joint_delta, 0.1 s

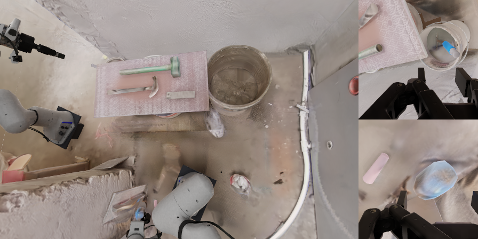R joints 63 -64 123 -150 98 149 37, -318 -260 75, 2 35 -93, -89 43 14, 89. L joints -27 -48 23 -160 -19 127 2, 350 349 438, 15 -57 -81, 7 82 -56, 48. Camera 225 -518 1149, 7 25 -97, 39 -90 -20

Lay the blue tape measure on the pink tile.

R491511503504501507492500 L500500500500500500500501
